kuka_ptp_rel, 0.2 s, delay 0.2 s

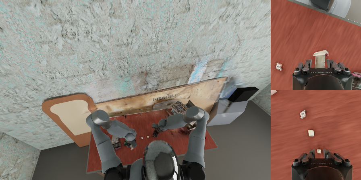R joints -139 -69 59 102 90 -20 -6, 409 -91 13, 6 25 -97, 96 -27 0, 25. L joints 133 65 -58 -122 -16 15 33, 298 146 45, 0 -1 -100, -44 90 0, 46. Camera -94 80 1293, 69 0 -72, -3 -100 -3

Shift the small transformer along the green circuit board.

R: GRIP(26.6)
L: PTP_REL {A1 -0.04, A2 0.12, A3 -0.11, A4 0.03, A5 -0.08, A6 -0.12, A7 0.14}
L: GRIP(0.0)
